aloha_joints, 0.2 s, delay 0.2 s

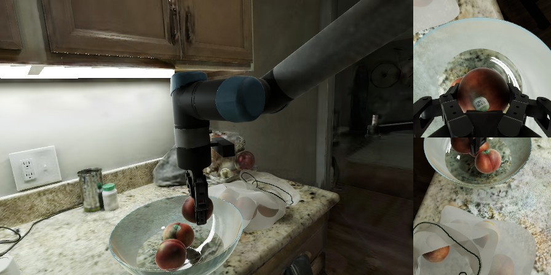R joints -193 -71 100 -119 -90 122, 597 3 125, 1 0 -100, -71 70 -1, 64. Camera 311 388 380, 54 -82 -18, -84 -53 -6
[-3.363, -1.241, 1.749, -2.085, -1.570, 2.126, 0.76]

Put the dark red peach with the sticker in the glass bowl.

[-3.366, -1.235, 1.776, -2.110, -1.568, 2.122, 0.75]
